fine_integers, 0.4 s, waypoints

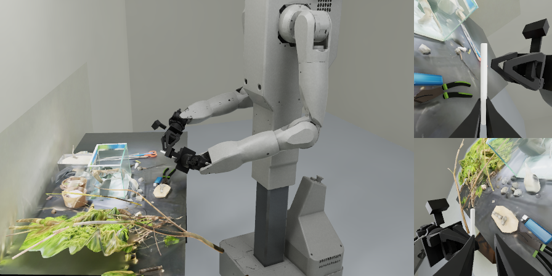R 505 -121 164, 60 71 -37, 26 -61 -75, 25. L 487 -56 134, 19 -96 -19, -53 -26 81, 6. Base. Camera 1102 1647 887, -39 -86 -34, -91 41 0
50547,-12086,16378,-20575,668,-8571,2523,48672,-5636,13435,17564,-3682,5771,594,0,0,0

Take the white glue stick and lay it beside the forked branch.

51273,-12060,14622,-21897,-1754,-8126,3468,50075,-1226,13818,18479,-6807,5421,0,0,1,-2
